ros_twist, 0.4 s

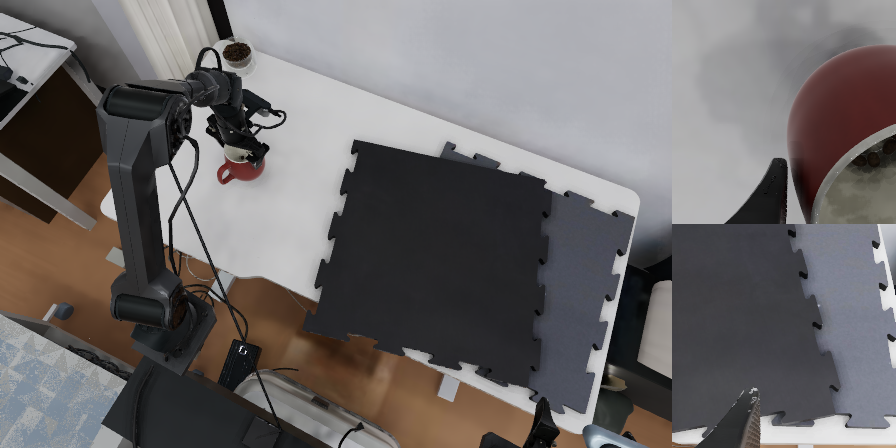R 100 -311 357, 75 2 -66, 4 -100 2, 100. L 380 404 107, -4 0 -100, -20 -98 1, 89. Camera 6 -2 964, 33 15 -93, 41 -91 0

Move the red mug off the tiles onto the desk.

right_twist: {linear: {x: 0.000, y: 0.000, z: 0.000}, angular: {x: 0.00, y: 0.00, z: 0.00}}
right_gripper: {position: 0.100}
left_twist: {linear: {x: -0.047, y: 0.138, z: -0.001}, angular: {x: -0.01, y: 0.01, z: -0.04}}
left_gripper: {position: 0.048}
